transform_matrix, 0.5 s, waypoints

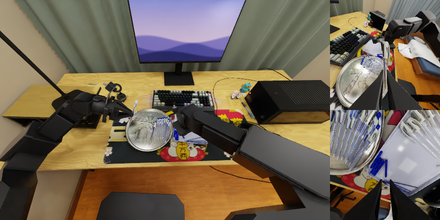R 553 -245 54, 1 -1 -100, 52 -85 2, 18. L 560 -13 197, 0 -93 -38, -92 -15 37, 7. Base. Camera 298 -162 594, 58 2 -81, 4 -100 0
right matrix: 0.854 0.520 0.008 0.553 0.520 -0.854 -0.013 -0.245 0.000 0.015 -1.000 0.054; gripper: 0.018
left matrix: 0.401 -0.916 -0.002 0.560 -0.347 -0.150 -0.926 -0.013 0.848 0.372 -0.378 0.197; gripper: 0.007
base: 0.000 0.000 0.000

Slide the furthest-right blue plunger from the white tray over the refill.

right matrix: 0.862 0.507 0.001 0.553 0.507 -0.862 0.000 -0.247 0.001 0.000 -1.000 0.014; gripper: 0.019
left matrix: 0.400 -0.917 -0.002 0.560 -0.346 -0.149 -0.926 -0.013 0.849 0.371 -0.377 0.197; gripper: 0.000
